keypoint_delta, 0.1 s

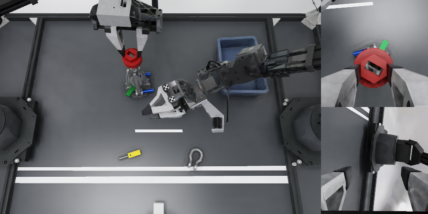R -32 551 148, -88 26 -40, -24 -97 -11, 57. L -78 494 290, -3 88 -47, -100 1 8, 30. Camera 704, -1 96 29, 100 1 0

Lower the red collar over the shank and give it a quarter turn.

R500500500501504500499496499 L496501496530501499471501504
